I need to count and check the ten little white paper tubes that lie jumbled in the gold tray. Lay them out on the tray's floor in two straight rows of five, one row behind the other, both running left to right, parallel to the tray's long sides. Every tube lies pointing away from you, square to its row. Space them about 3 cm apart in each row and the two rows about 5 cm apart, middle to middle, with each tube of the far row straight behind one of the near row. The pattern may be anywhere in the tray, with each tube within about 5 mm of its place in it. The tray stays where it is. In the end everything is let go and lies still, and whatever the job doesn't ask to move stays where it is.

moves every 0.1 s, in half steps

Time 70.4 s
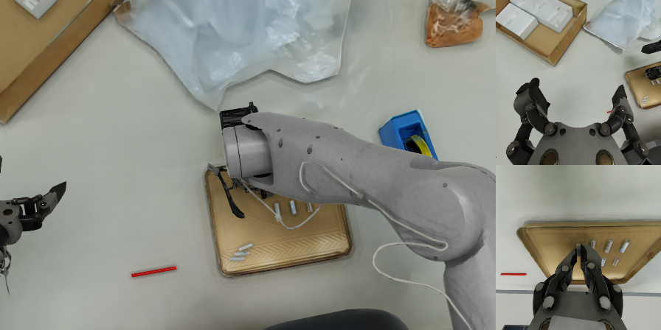C576 R506800315501600500599499517006e561690284 L417740307510558581599500488121e412749193

R500514500
R500510502e482492495
R498508502e480488493
R502504506
R500502504502500500514
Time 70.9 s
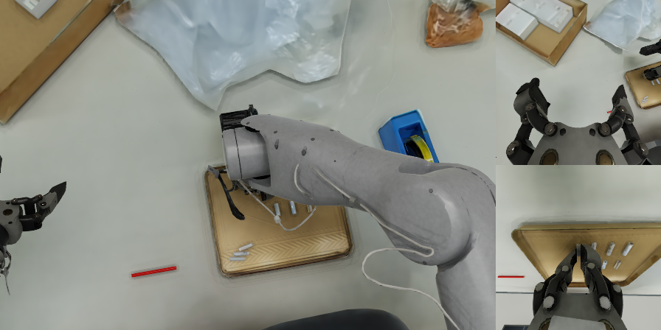C576 R506803315501600499599499517008e559690283 L417740307510558581599500488121e412749193

R500500502502500502507
hold
hold
hold
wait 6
R500486500
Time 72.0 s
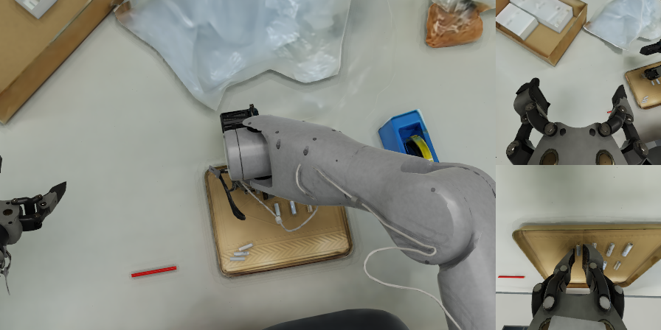C576 R506803315500600500599500517013e559690283 L417740307510558581599500488121e412749193

R500470500
R498468492500486498500
R497476484500472498500
R494484472500464500500
R494486466500462500500
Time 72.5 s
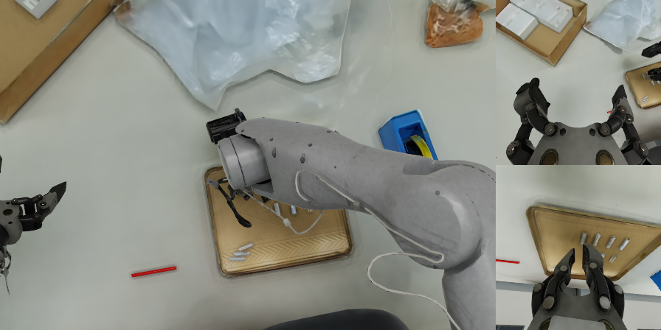C576 R505796312500600500594500534013e559683282 L417740307510558581599500488121e412749193

R494488462498460498500
R494490464500460498500
R494494464500462498500
R494498462500462498500
R494500464500460498500
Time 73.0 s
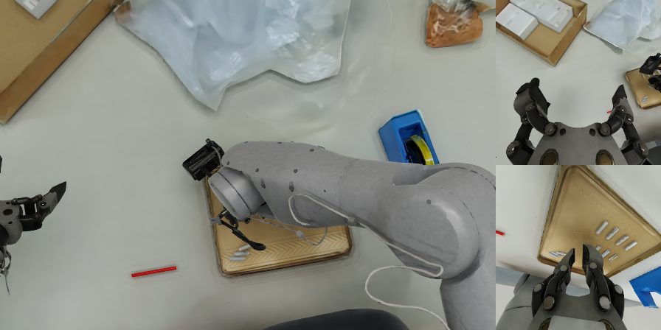C576 R502794301500600500573500568013e556677279 L417740307510558581599500488121e412749193

R494502464500460498500
R496502464500462498500
R494500462500462498500e500496498
R492500463500460498500e502500500
R491502457498462500500
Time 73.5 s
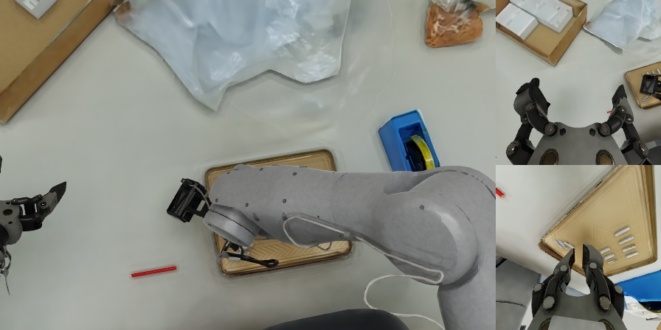C576 R500794292500600501544499590013e554675277 L417740307510558581599500488121e412749193

R495502458498462500500
R492500461500460500500
R492500467502464500500
R494498470500470500500e504506504
R495498476500476498500e511510509
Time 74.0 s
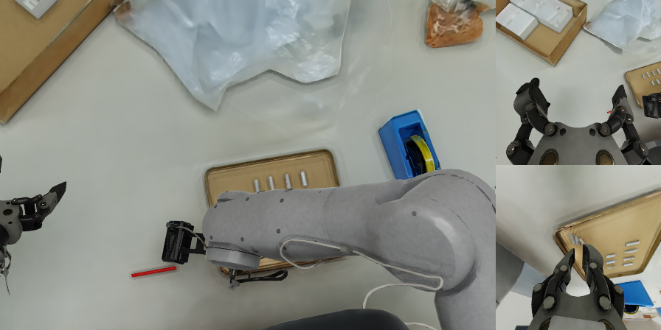C576 R498794284500600501515499599013e552673276 L417740307510558581599500488121e412749193

R497500484498488500500
R499502486498484500500
R499500488500478500500
R499500490500480500500
R500504494500490500500e511516511
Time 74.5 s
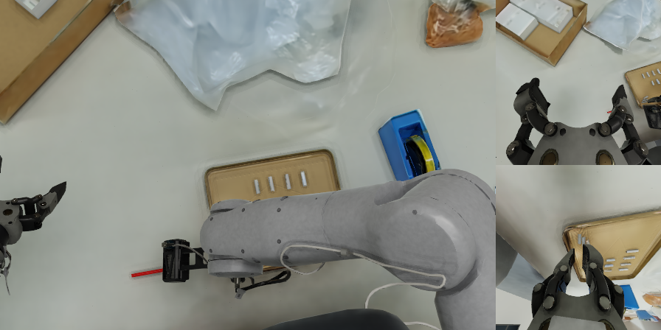C576 R498794281500600501498499600013e553674276 L417740307510558581599500488121e412749193

R500510498e515524515
R500514494
R502512498
R502508502
R502504502
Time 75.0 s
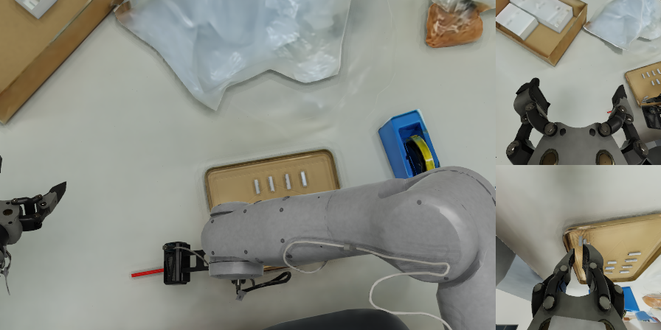C576 R498796280500600500497500600013e554677278 L417740307510558581599500488121e412749193

hold
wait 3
R500520502
R502538502500502498500
R502528496
R500518496
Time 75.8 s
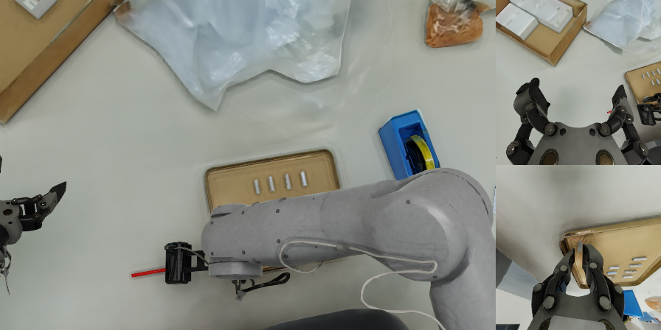C576 R498801281501600500498500600013e553681279 L417740307510558581599500488121e412749193

R498516500e509522509
R500512500e511522511
R500508496
R500506496500502502493
R502504498500500500493
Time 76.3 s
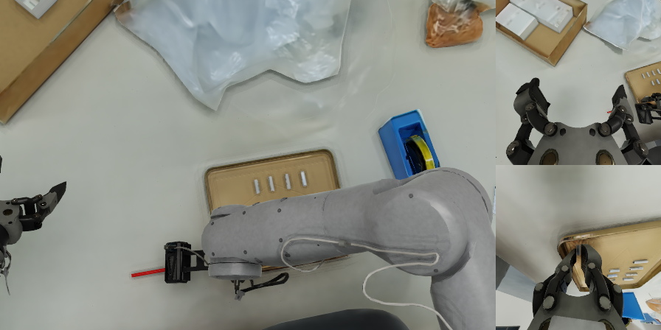C576 R498803281500600501499499600008e554684280 L417740307510558581599500488121e412749193

R502504496
R502502496
R502502496
R502502498
R502492498500500500505
R502484498
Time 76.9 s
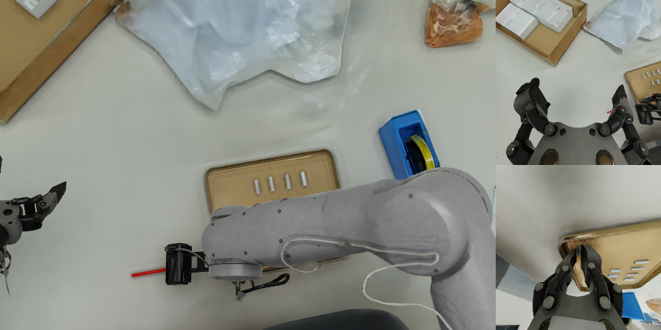C576 R498802280501600501498499600007e554683280 L417740307510558581599500488121e412749193

R500466500500514500500
R498454504500528500500
R496468506500518502500
R496488506
R498496504
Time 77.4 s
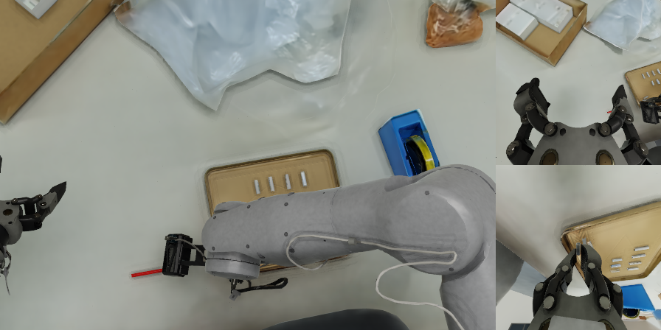C576 R498796280501600500510500599007e557680280 L417740307510558581599500488121e412749193

R498496502
R498496502
R496496502
R496498502
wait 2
R502498508502516500500
R505498512502530500500
R509498519500536500500
R513500523498538500500
R514498525498538502500
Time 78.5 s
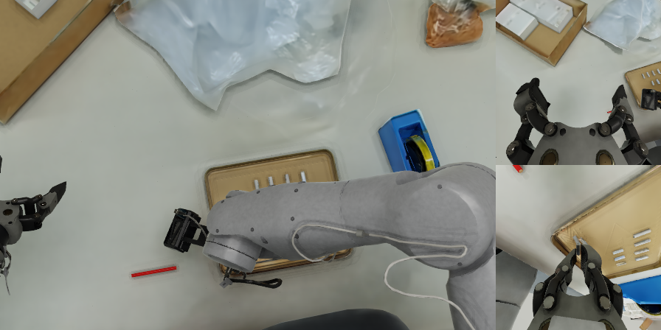C576 R500796285501600501538499592007e560681281 L417740307510558581599500488121e412749193

R514498525500540502500
R513500525500540500500
R513502523498538500500
R513502525500540500500
R513502525500540500500
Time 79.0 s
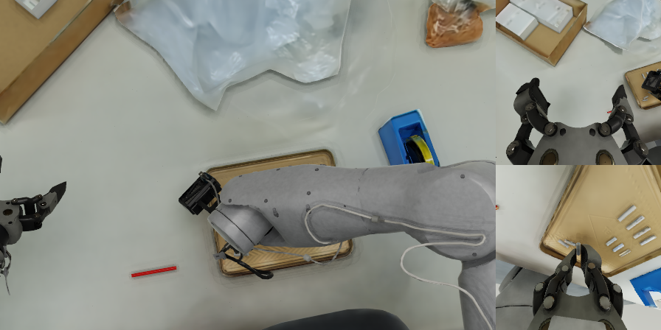C576 R503795292501600501569499572007e565684283 L417740307510558581599500488121e412749193

R513502523498538502500
R513504525498540502500e512502503
R514506525500540500500e506500500
R516506529502538498500
R514512527500540500500
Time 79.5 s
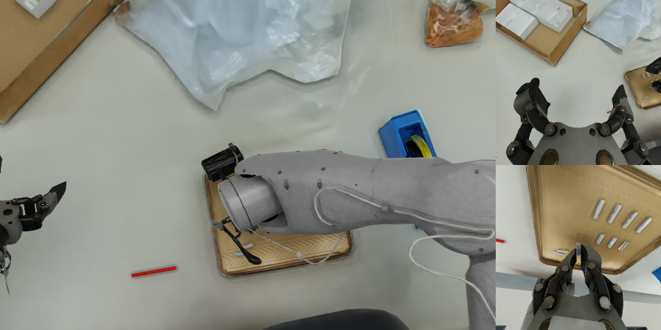C576 R507796298501600500591499542007e568686284 L417740307510558581599500488121e412749193

R513516523500538500500
R509512513498522500500e490492497
R506514506498520502500e482486495
R509514515504524498500
R507512508500518498500
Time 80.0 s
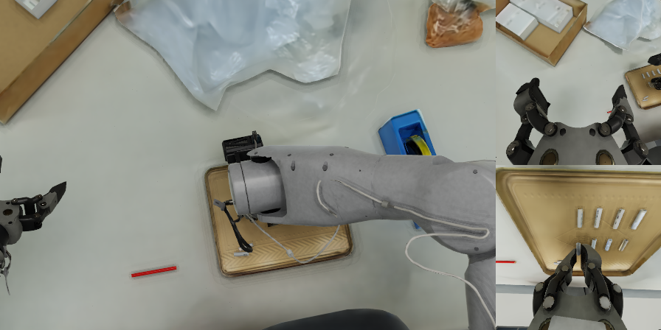C576 R508799302500600500598499520007e568687285 L417740307510558581599500488121e412749193

R502512500498508500500e482492495
R500514500e472484492
R504512504
R504512502
R502508500
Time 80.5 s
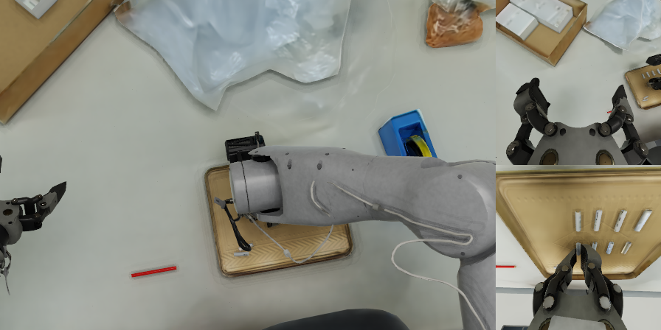C576 R509802302500600500599500517007e565686284 L417740307510558581599500488121e412749193

R500508498e475486490
R500508498e469482490
R504502506502498496514
R504502504502500498506
hold
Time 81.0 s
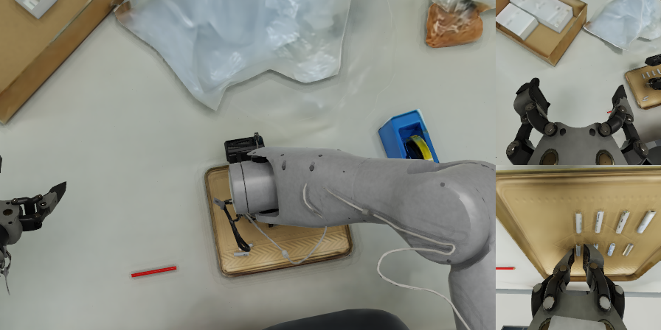C576 R508803302500600500599500517015e561684283 L417740307510558581599500488121e412749193

hold
hold
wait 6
R500484500
R500468500
R496468500500486500500
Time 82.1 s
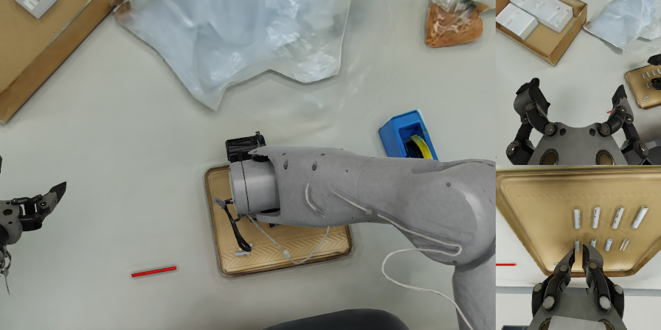C576 R509799302501600500598499519013e562681282 L417740307510558581599500488121e412749193

R496480496500472500500
R495486492500466500500
R495486490500464500500
R495488490500464500500
R495490490500462500500
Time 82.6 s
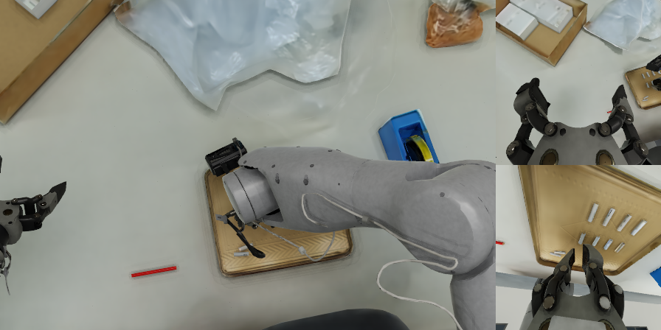C576 R508796300500600499589500545013e560677280 L417740307510558581599500488121e412749193

R495492490502462500500
R495492488502464498500
R497496486500464498500
R495498488500462500500
R497500490500464500500
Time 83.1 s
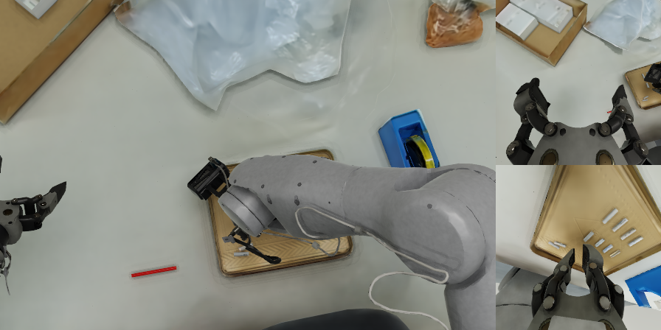C576 R506795296500600500566500575013e556673278 L417740307510558581599500488121e412749193

R495500490500464500500
R495500488500464498500e502502502
R495500488500464498500e504504504
R491500483498464502500
R495500484500464500500
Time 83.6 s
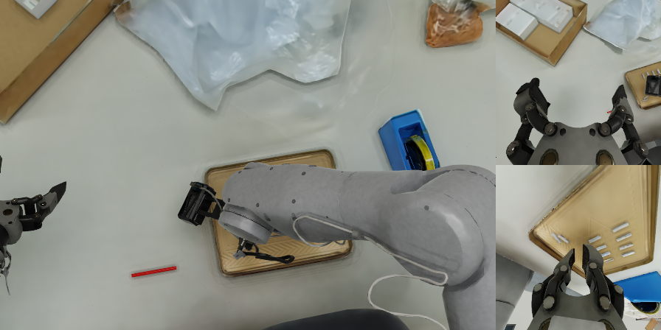C576 R505795293501600500537500593013e556673277 L417740307510558581599500488121e412749193

R495500488500462500500
R493500488500462500500e502502502
R495500490500464500500e506506504
R493502482498464502500
R495502486500464500500
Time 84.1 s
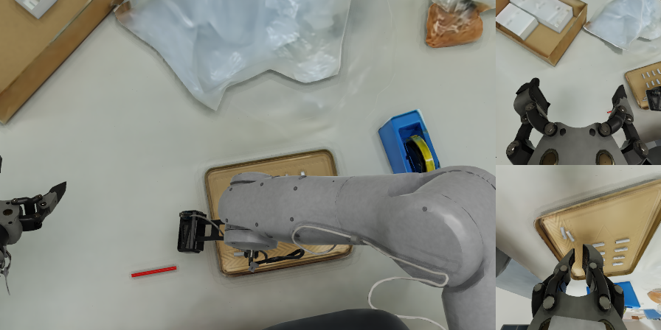C576 R504795290500600501503499600013e555673277 L417740307510558581599500488121e412749193

R493500486500464500500
R493498488500464500500e504504504
R495496488500464500500e508506506
R493498488498466500500
R495498490498468500500
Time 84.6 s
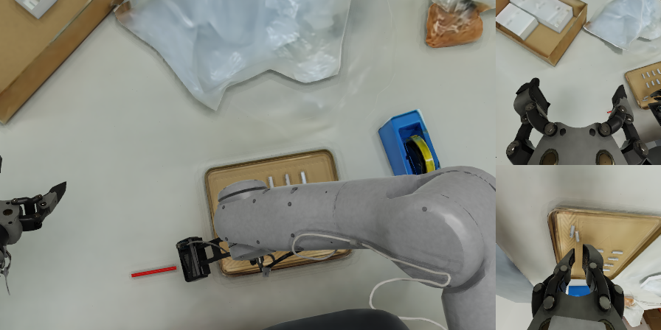C576 R503794288501600500470500595013e555673277 L417740307510558581599500488121e412749193

R496504496500482500500
R498508500e511516511
R498512498e513522515
R496512496
R498508500
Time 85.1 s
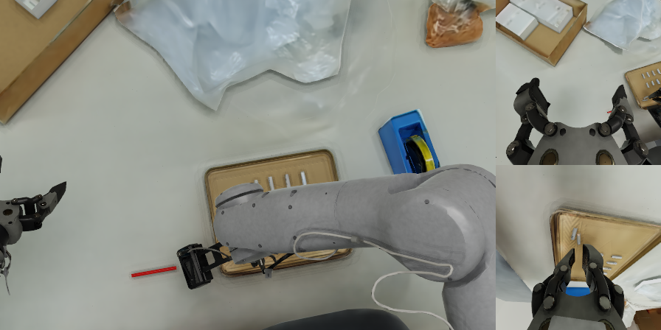C576 R503796287501600501465500594013e556676278 L417740307510558581599500488121e412749193

R498502502
hold
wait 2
R498518500
R500536500
R502528498
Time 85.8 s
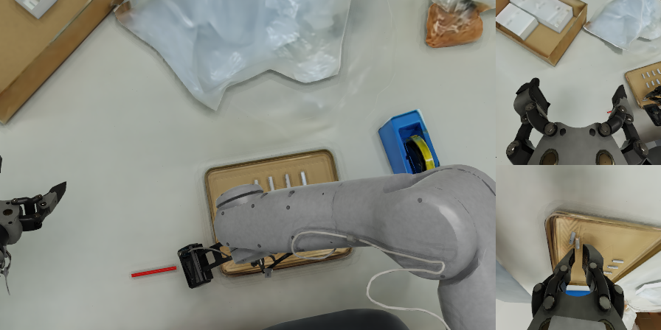C576 R503800287501600501466499594013e555678279 L417740307510558581599500488121e412749193

R500518498
R498516500e509522511
R500514498e511522511
R498508496
R498502500500502502493
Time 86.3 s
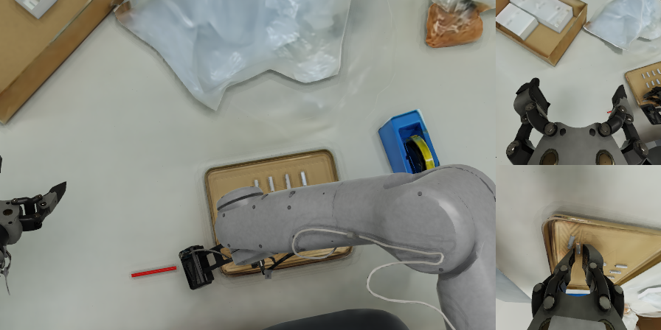C576 R503803287500600501466499594011e556682280 L417740307510558581599500488121e412749193

R498500502500502500493
hold
hold
hold
hold
R500492498500500500506
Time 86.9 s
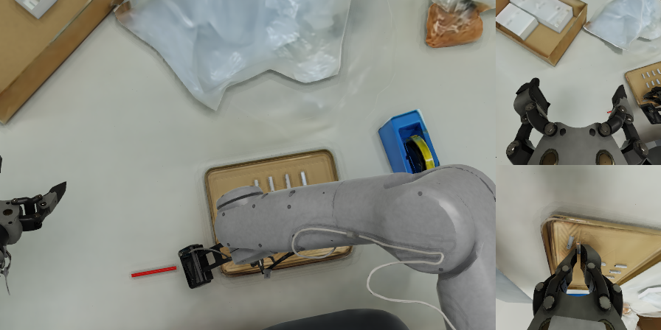C576 R503803287500600501466500594006e556682280 L417740307510558581599500488121e412749193

R500482500
R500468502500514500500
R500458502500528500500
R500472504502518502500
R500490504
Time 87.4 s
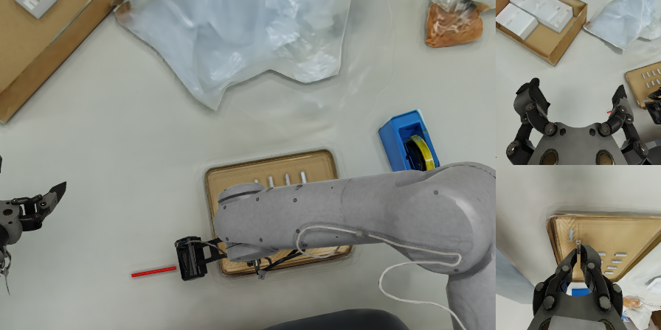C576 R502797287500600501478500598006e558678280 L417740307510558581599500488121e412749193

hold
hold
hold
R500498506500514500500
R499498510500526500500
R499498518500532500500
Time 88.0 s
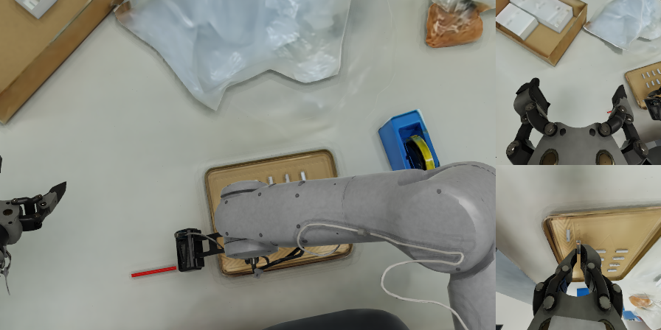C576 R502796288500600501487499599006e559678280 L417740307510558581599500488121e412749193

R499500520500536500500
R497498522500538500500
R497498520498536500500
R495498522500536500500
R497500522500538500500
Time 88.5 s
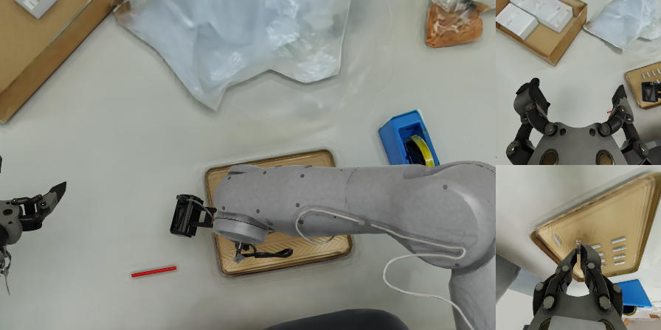C576 R502795294501600501525499597006e560681282 L417740307510558581599500488121e412749193

R497500520498538500500
R497502522500536500500
R497502522500536502500
R497502520498538502500
R497502522500538500500e494506500
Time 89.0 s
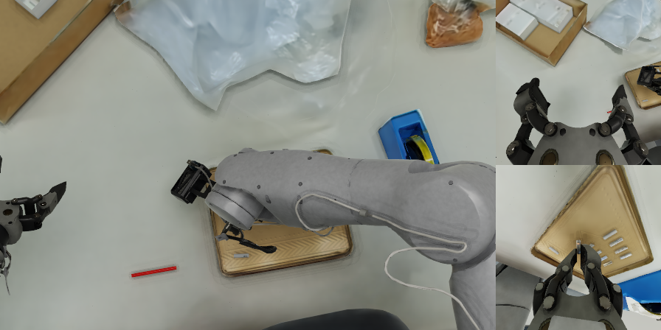C576 R501795300501600500554499584006e561684283 L417740307510558581599500488121e412749193

R495500520500536500500e492504500
R497500524500536500500
R495502524500536500500
R495504522500536500500
R495504520500536502500
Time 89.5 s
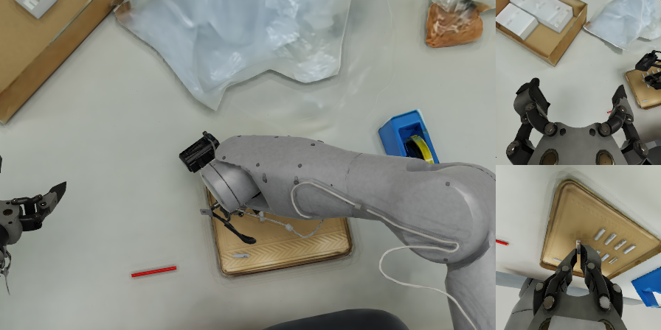C576 R500795305501600500579499562006e561687283 L417740307510558581599500488121e412749193

R495508520500538502500
R497510522500538500500e488512499
R495512520498536500500e484510497
R499512522500534500500
R499510514500520500500
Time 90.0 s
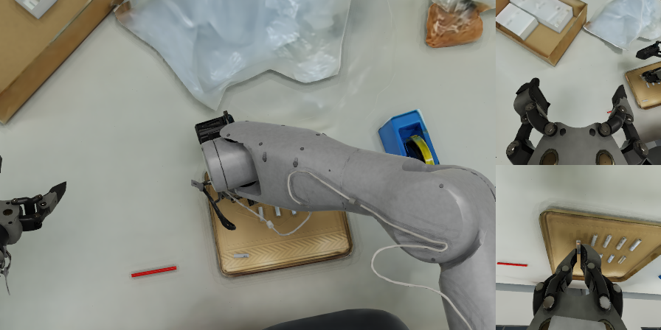C576 R500797311501600500595499531006e559691283 L417740307510558581599500488121e412749193

R498510506500520500500e488502497
R498512506500528500500e484502495
R502508508502516498500
R500508506
R498512500
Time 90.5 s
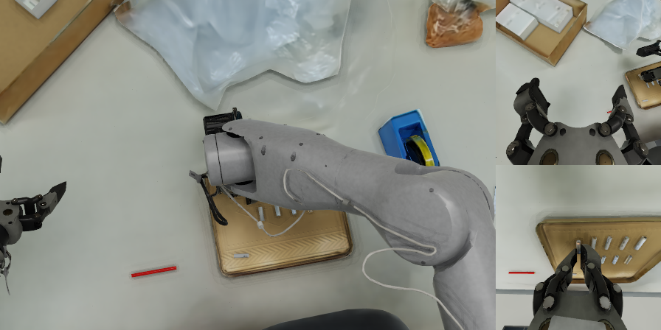C576 R499800312501600500598499517006e557692283 L417740307510558581599500488121e412749193

R500514498e482496493
R500514498e480492493
R502506504
R500504504
R498504502
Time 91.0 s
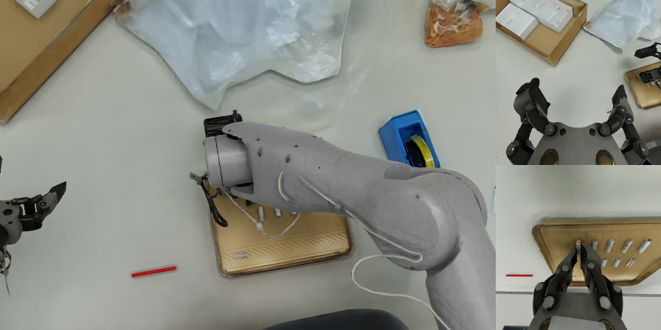C576 R499802312501600500598499517006e555691282 L417740307510558581599500488121e412749193

R500504500500500502514
R500502500500500502511
R500502498498500500506e490494495
Re488494495
hold
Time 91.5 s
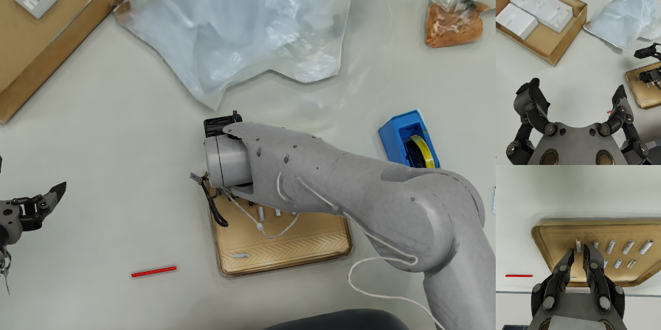C576 R499803312501600500598499518016e554691281 L417740307510558581599500488121e412749193

hold
hold
hold
hold
hold
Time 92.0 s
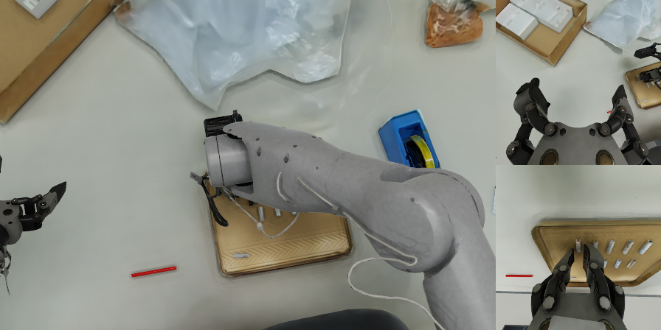C576 R499803312501600499598500518016e554691281 L417740307510558581599500488121e412749193

hold
hold
R500484500
R500470500
R500470494500486500500
R501478486500472500500
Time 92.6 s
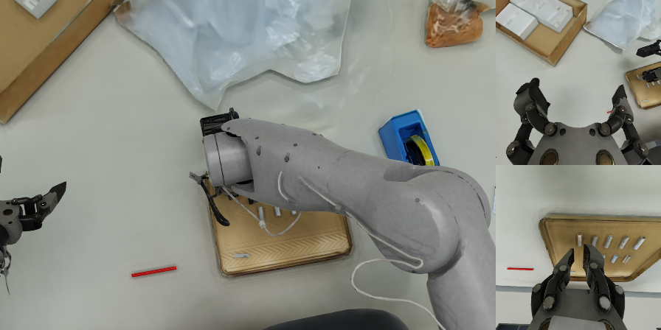C576 R499798312500600499598500522016e554687281 L417740307510558581599500488121e412749193

R501484476500466500500
R502486470500462498500
R502488468500460498500
R502490468502460500500
R502494466500462500500
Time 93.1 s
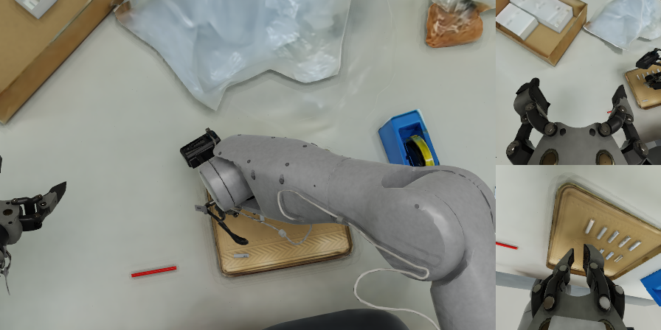C576 R499795304500600500582500557016e553680279 L417740307510558581599500488121e412749193

R502498466500462498500
R502500468500462498500e506494500
R502502466500460498500e510498503
R498502464498462502500
R500502462498462500500
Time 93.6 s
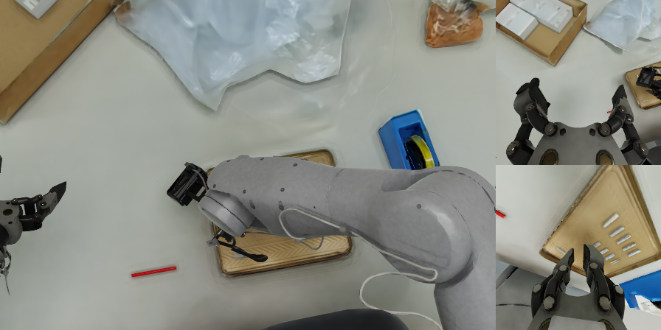C576 R499795296501600500557500582016e554677278 L417740307510558581599500488121e412749193

R500500468500462500500
R500500466500460500500
R502500468500462500500e506498502
R502500468500462500500e510500505
R500500464498464500500
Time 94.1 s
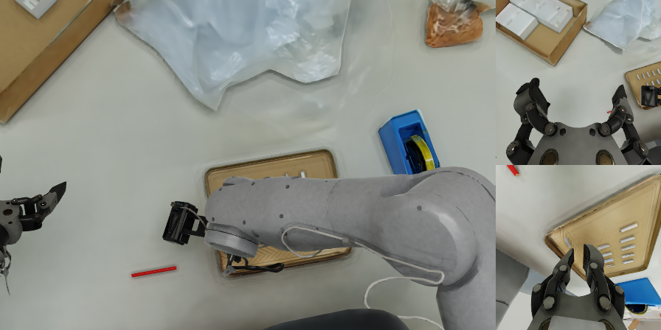C576 R499794288500600501524499597016e554675277 L417740307510558581599500488121e412749193

R500500468498468500500
R497498478500476500500
R499498484500476500500e508504504
R499498484500472500500e512506507
R499500486498482502500
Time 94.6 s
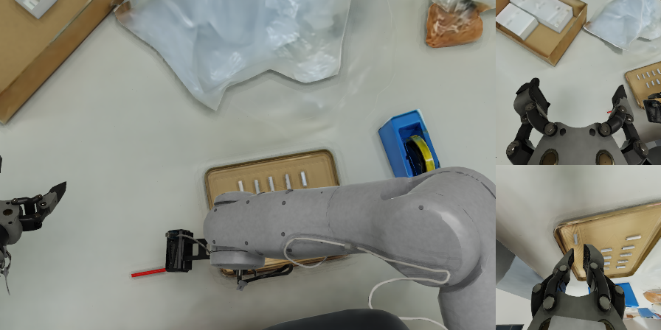C576 R499794284501600501500499600016e554675277 L417740307510558581599500488121e412749193

R501506490498494500500
R500510496
R500514498e509522511
R500514498e513522513
R498508496
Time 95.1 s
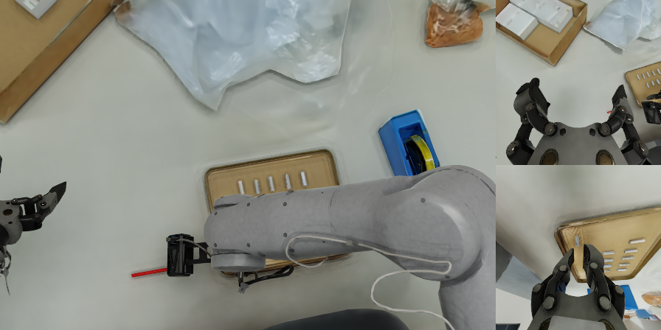C576 R499796283501600501499499600016e555678279 L417740307510558581599500488121e412749193

R498502498
hold
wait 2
R498518498
R498536498500498502500
R500536496
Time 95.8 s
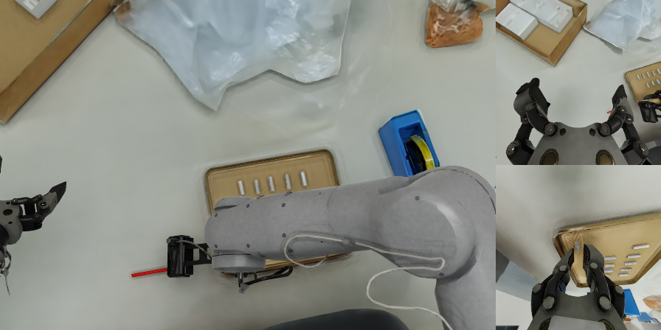C576 R499800283500600501498499600016e554680279 L417740307510558581599500488121e412749193

R502524498
R500514500
R500508500e506516506
R500504498500500500490e508512506
R498502498498502500490
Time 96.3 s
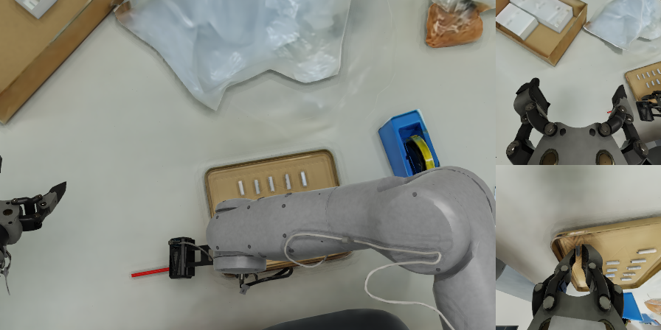C576 R499803283500600501498499600009e555683280 L417740307510558581599500488121e412749193

hold
hold
hold
hold
R500492498500500500505
R500482498
